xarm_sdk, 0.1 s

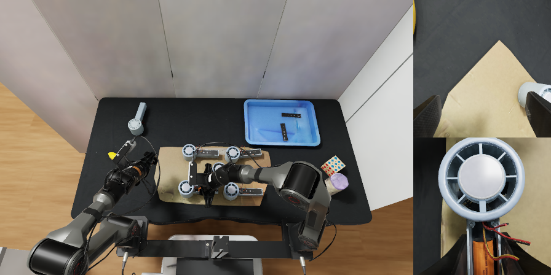R 160 60 45, 0 41 -91, 100 0 0, 26. L 228 263 126, 55 -9 -83, 60 -64 47, 78. Camera -110 30 1013, 46 1 -89, 2 -100 0
right.set_servo_cartesian([160.3, 60.2, 44.8, 179.8, -24.4, 90.1])
right.set_gripper_position(220)
left.set_servo_cartesian([227.6, 262.9, 125.9, 150.5, -17.6, 52.9])
left.set_gripper_position(666)

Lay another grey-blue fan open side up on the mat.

right.set_servo_cartesian([161.3, 57.1, 23.4, 180.2, -23.8, 89.5])
right.set_gripper_position(0)
left.set_servo_cartesian([239.6, 258.2, 136.2, 147.9, -27.3, 43.9])
left.set_gripper_position(658)
